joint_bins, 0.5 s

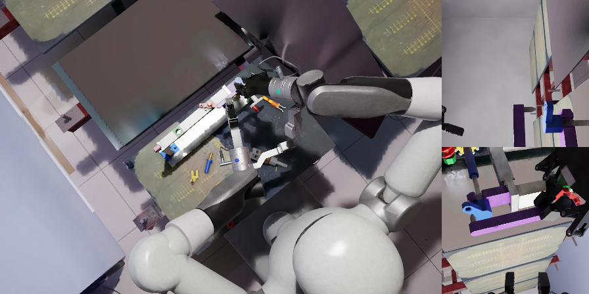R joints 144 49 -121 -104 -3 -30 53, 485 -139 324, 57 26 -78, -5 96 29, 22. L joints -112 12 127 -117 -64 47 63, 478 -88 247, 88 -47 -3, -3 1 -100, 11. Camera 329 67 1302, 6 -5 -100, -63 -77 0

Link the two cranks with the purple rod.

128 128 128 128 128 128 128 74 137 130 127 134 142 130 126 0
